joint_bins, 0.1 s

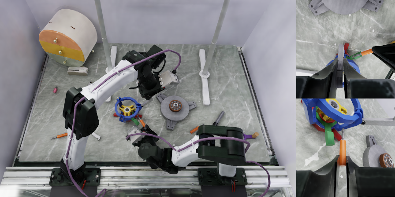R joints 82 106 33 48 58 -16, 197 22 68, 91 36 -22, 42 -69 58, 11. L joints -42 115 112 -69 12 35, 303 6 164, 6 -37 -93, -98 -18 1, 9. Camera -175 42 954, 51 -4 -86, -1 -100 4

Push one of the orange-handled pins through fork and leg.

128 128 128 128 128 128 0 128 128 128 128 128 128 0
